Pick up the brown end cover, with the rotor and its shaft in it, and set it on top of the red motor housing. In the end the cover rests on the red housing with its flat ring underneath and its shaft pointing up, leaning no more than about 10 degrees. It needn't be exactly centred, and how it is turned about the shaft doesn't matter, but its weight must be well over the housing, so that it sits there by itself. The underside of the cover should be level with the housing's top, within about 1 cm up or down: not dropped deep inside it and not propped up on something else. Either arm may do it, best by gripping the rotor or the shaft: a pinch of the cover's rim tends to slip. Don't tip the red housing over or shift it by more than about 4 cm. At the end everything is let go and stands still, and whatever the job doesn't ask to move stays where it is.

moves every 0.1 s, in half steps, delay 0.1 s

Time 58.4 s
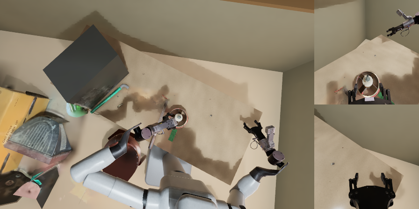C583 R659773254483558579597497523071e626760140 L526747257570564531540500408069e414687194

hold
hold
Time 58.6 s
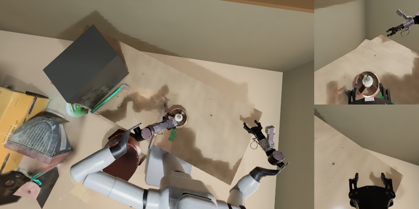C583 R659773254483558579597497523071e626760140 L526747257570564531540500408069e414687194

done
